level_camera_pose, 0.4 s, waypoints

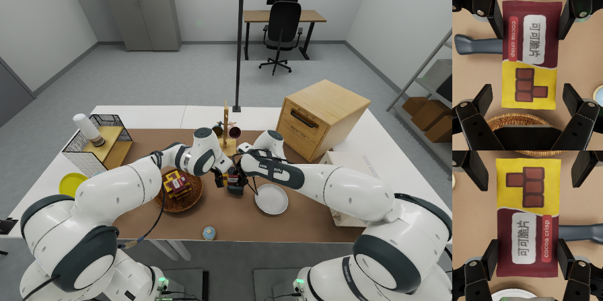R 42 806 495, -42 91 -2, -3 1 100, 66. L -29 799 496, 18 98 3, 5 2 -100, 87. Camera 964, -1 76 65, 100 1 0
R510701374458591498497501600066 L493700374518598503505502400087

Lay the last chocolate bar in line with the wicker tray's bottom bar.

R510701374458591498497501600026 L495701373520598501502500400088
